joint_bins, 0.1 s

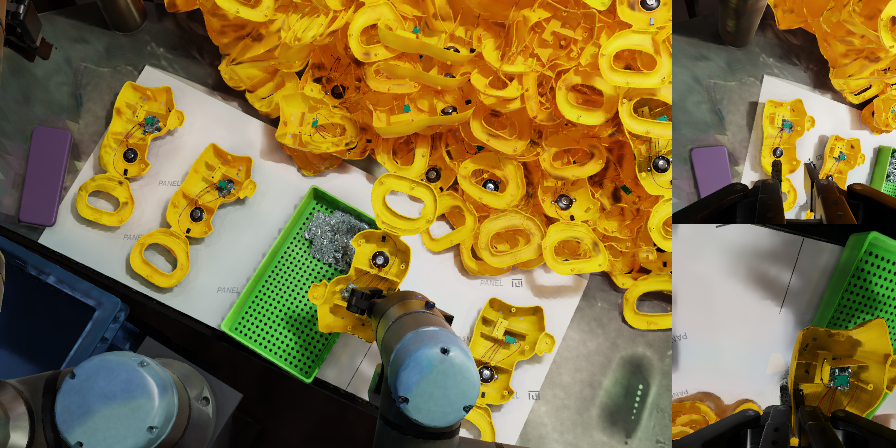R joints 111 -109 150 -157 -84 9, 279 42 115, 36 26 -90, -28 94 16, 4. L joints 133 -92 106 -99 -110 205, 301 572 241, 18 -31 -93, 29 -89 35, 21. Camera 73 5 998, 27 16 -95, 50 -86 0

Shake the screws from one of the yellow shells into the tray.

142 132 118 143 109 143 0 128 128 128 128 128 128 59
